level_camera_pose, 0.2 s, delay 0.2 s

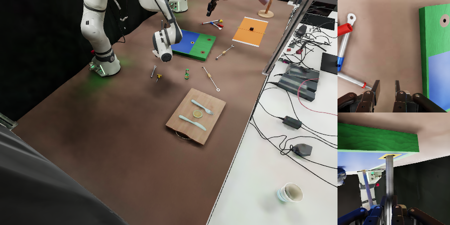R -72 740 1220, -11 17 98, -99 -10 -10, 12. L 320 724 1493, -29 94 -19, -51 -32 -80, 28. Camera 845, -2 83 56, 100 2 0
R482685555489517598401490490012 L580681623471594481449468420028

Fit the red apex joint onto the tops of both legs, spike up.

R482685555489517598401490490000 L603693634489596474416477452028
